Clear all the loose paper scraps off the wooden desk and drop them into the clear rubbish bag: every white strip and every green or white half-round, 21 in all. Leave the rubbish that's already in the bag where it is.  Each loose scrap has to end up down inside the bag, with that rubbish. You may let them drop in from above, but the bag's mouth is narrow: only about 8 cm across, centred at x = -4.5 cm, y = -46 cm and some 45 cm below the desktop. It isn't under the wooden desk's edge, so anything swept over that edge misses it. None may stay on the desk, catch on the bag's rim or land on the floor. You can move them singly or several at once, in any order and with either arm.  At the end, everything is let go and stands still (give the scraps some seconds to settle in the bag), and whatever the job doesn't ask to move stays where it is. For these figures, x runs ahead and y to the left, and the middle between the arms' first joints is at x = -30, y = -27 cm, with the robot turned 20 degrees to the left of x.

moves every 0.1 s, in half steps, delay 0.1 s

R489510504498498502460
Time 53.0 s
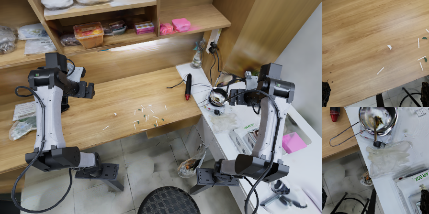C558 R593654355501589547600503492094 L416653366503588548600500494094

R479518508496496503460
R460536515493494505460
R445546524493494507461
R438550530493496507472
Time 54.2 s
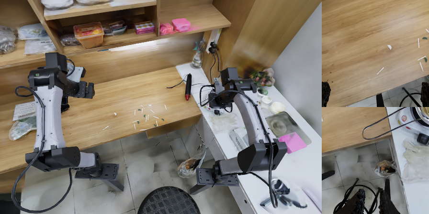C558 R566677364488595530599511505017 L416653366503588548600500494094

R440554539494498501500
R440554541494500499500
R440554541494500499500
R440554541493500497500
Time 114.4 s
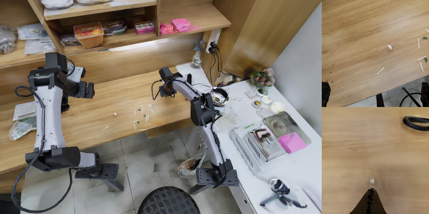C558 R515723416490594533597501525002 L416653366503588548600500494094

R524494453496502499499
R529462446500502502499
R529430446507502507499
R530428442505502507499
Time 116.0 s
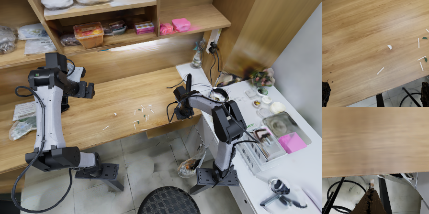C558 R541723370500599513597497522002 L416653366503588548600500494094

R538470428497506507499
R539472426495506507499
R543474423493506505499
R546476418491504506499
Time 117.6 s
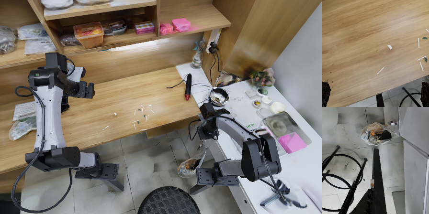C558 R567719337503600503599497514002 L416653366503588548600500494094

R512496455491496506499
R510494455491496506499
R508494456493496505499
R507494460493496505499
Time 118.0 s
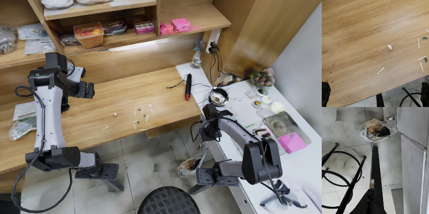C558 R570719335503600502599497514002 L416653366503588548600500494094

R503496463493496505499
R500494467493496505499
R497496470493496505499
R497496470493498505499
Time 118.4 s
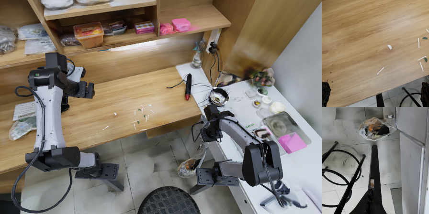C558 R570719334503600501599497515002 L416653366503588548600500494094

R497496472495498505499
R497496474495498505499
R499496482
R498498490
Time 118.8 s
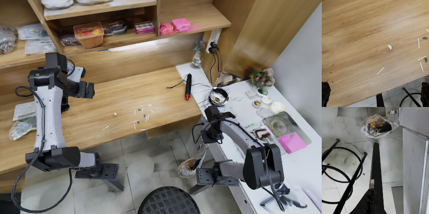C558 R570718331501600499599500516002 L416653366503588548600500494094

R499500496
hold
hold
hold
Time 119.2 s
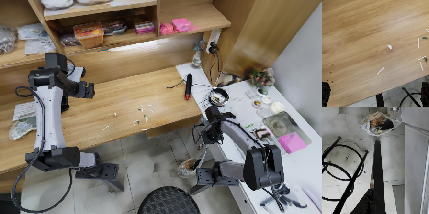C558 R570718330500600498599500516002 L416653366503588548600500494094

R500500502500500500514
R500500502502500500511
R500500502500500500507
hold
hold
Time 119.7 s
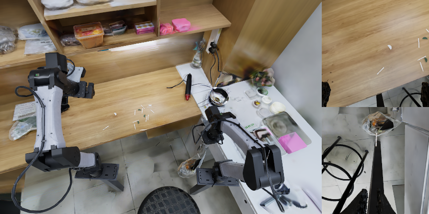C558 R570718330500600498599500516012 L416653366503588548600500494094

hold
R501480504504502501508 L510510498498506500460
R503462506509504502508 L518522499496512503460
R506432511513506504505 L530536497495518505460
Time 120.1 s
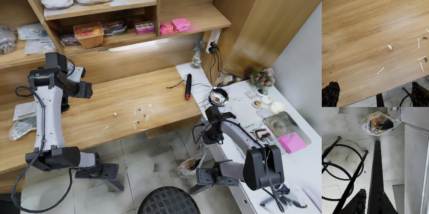C558 R570717329500600498599500515019 L417654366503589546600500493055

R508408519517508505500 L540544497495524507462
R506408519517508505500 L536534499499524508472
R507412515515508505500 L535530500501526508490
R510412510513506506500 L533532502504526509500
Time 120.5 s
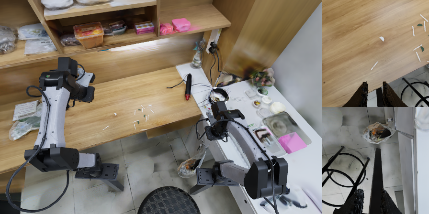C558 R572704332498600508599501511020 L424662365508591540598500481017

R510416512513506506500 L531532501502526510500
R513412518517506505500 L533534500502526510500
R516412519517506505500 L533534502504528509500
R514418522517506503500 L533534502503526508500
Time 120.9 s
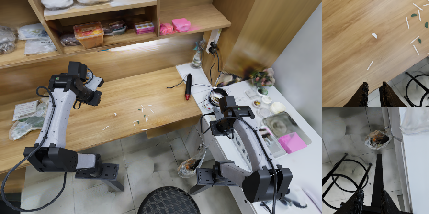C558 R575692335496599516600503505020 L430669364511593536595502468017

R517416527519504503500 L533534502503526508500
R520416529519504503500 L535534502504528509500
R522420531519504503500 L533534502502526510500
R523422536516504501500 L533534500502526510500
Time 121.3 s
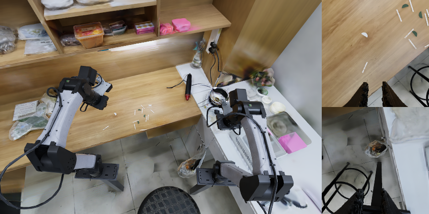C558 R579679339496597526600504501020 L437676363513594532589503455017

R526426542516504501500 L533538502502526510500
R526432542516504501500 L531540502499526508500
R529430548518504501500 L533544502499526508500
R531428549520504498500 L536546506499528508500
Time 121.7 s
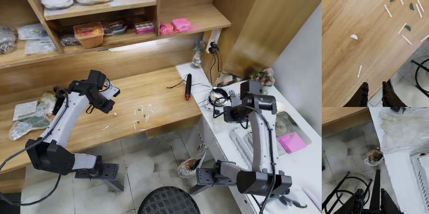C558 R583669343497595532600504497020 L442681362514594530583505444017

R532434551520504498500 L535550504498526511500
R534434555520504498500 L540556505496530511500
R537434558520504496500 L545562504496534513500
R534442555520504496500 L549570503494538513500
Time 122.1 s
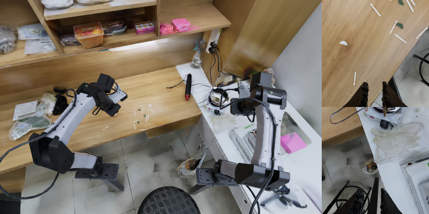C558 R590660349500592540600503492020 L449688362515596525573506432017

R529452548518502497500 L553572500494538513500
R516468534514500497500 L553570502496538513500
R507476529512498498500 L553570502496540513500
R502482524510498498500 L553570500498540513500
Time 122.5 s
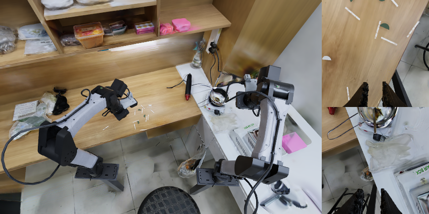C558 R593656353502590543600503491020 L459699361514597518558507419017

R502484524510498500500 L553572500496540513500
R502484524508498501500 L553570499496540513500
R502484524508498499500 L553570499496540513500
R504486520508500499500 L550566497498538513500
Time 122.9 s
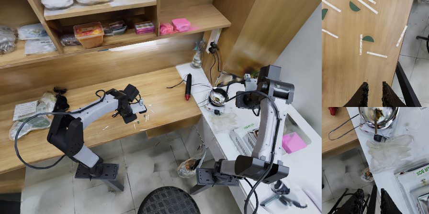C558 R593655354501590544600503491020 L468709361512598512540507408017

R503490514508500499500 L544560498498534513500
R502492512506500499500 L535550500498530511500
R502492512506500499500 L529540501500524510500
R502492510 L525530504499522508500
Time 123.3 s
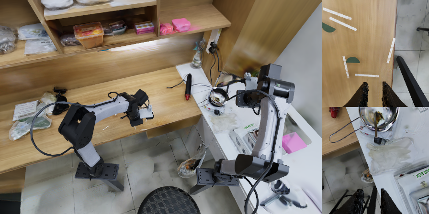C558 R593654354501589545600503491020 L474718359509599508525506403017

R501496508 L523522504501518506500
R501498506 L520518507501516506500
L518514507501514504500
L518514507501512504500
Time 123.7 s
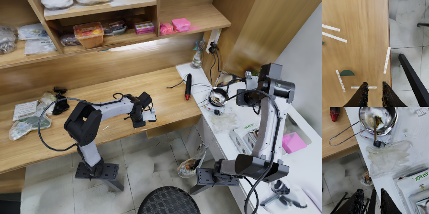C558 R593654355501589546600503492020 L477721359508599507518506402017

L517514505501512504500
L517514503501512506500
L513512504501512506500
L509508504501508504500
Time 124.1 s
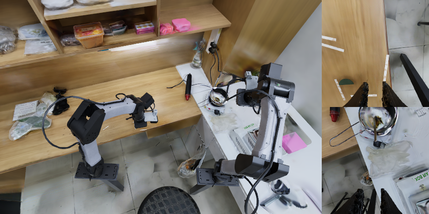C558 R593654356501589546600503492020 L479722359507599507514506401017

L505506505501506504500
L503504504499504504500
L503504504499504504500
L503504504499504504500
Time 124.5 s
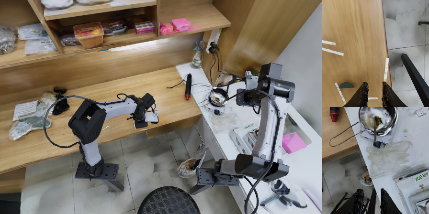C558 R593654356501589546600503492020 L480723360508599508513507401017

L498504500
L497502496
hold
hold
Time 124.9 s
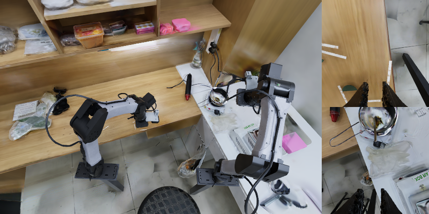C558 R593654356501589546600503492020 L481723360507599508512507401017

hold
L497502496
L495502497
L497502496
L497500496
L497500496
hold
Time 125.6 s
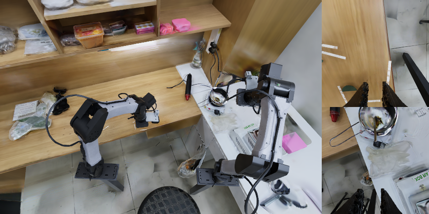C558 R593654356501589546600503492020 L480723360506600507511507401017

hold
hold
hold
L498506500498500500516
L498512498498500502516
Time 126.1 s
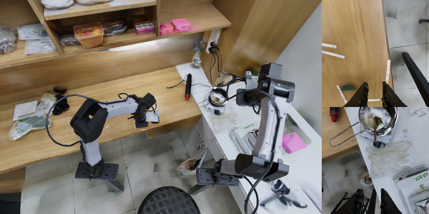C558 R593654356501589546600503492020 L480723360506600507511506401024

L495524495495500505509
L493534493491500508500
L490540490489500508500
L490538490489500508500
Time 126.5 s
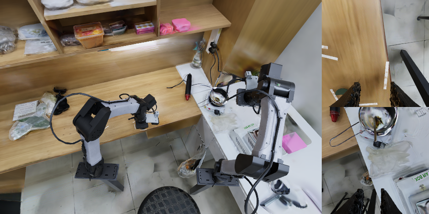C558 R593654356501589546600503492020 L479728359502600503511502401033

L492530491493500507500
L493524493495500505500
L495520495495500505500
L493522495495500505500
